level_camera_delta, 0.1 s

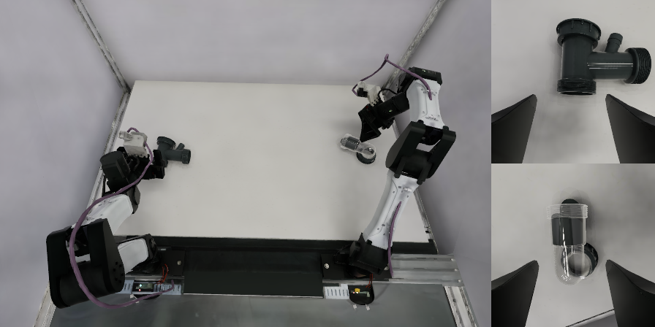R 430 744 547, -44 89 14, 66 21 72, 75. L -322 764 445, 9 42 90, 99 -1 -10, 79. Camera 846, 0 87 49, 100 0 0

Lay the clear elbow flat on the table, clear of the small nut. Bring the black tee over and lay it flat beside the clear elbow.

R498491491498498501499 L500482507507502502499
